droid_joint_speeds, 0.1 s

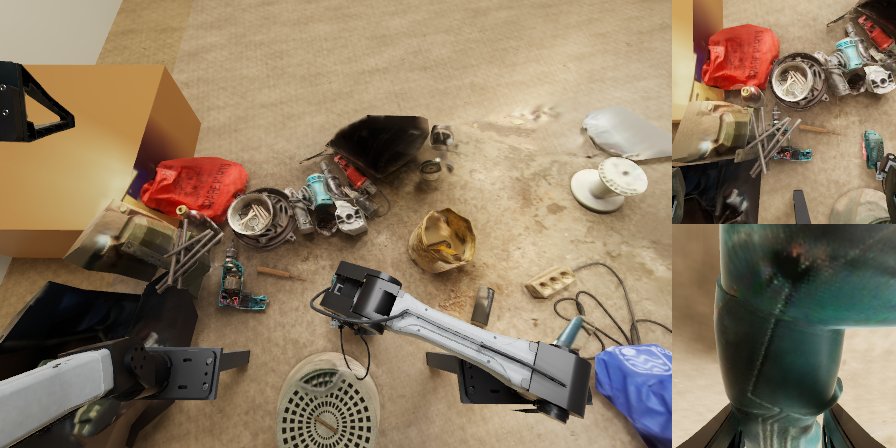R joints 65 197 99 -6 5 -26, 117 -102 57, -2 -26 -96, 100 2 -2, 41. L joints 12 76 98 -83 6 12, 275 352 811, 49 1 -87, -2 -100 -2, 98. Camera 55 2 1059, 37 1 -93, 1 -100 0

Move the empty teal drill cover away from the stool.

[-0.02, 0.00, 0.01, -0.02, -0.01, -0.02, 0.70, 0.00, 0.00, 0.00, 0.00, 0.00, 0.00, 0.00]
